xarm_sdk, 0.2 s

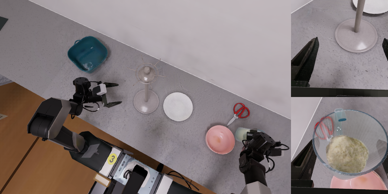R 411 -419 176, 63 -38 -68, -76 -49 -43, 80. L 311 265 161, 62 -71 -33, -75 -66 -1, 88. Camera 128 7 990, 27 14 -95, 46 -89 0
right.set_servo_cartesian([411.1, -418.7, 176.5, -147.7, -36.9, -77.9])
right.set_gripper_position(773)
left.set_servo_cartesian([310.8, 265.0, 160.6, -177.8, -70.4, -50.8])
left.set_gripper_position(845)

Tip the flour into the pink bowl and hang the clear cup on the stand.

right.set_servo_cartesian([400.3, -392.8, 185.0, -139.4, -31.9, -77.0])
right.set_gripper_position(381)
left.set_servo_cartesian([310.6, 264.8, 160.7, -178.0, -70.4, -50.6])
left.set_gripper_position(848)
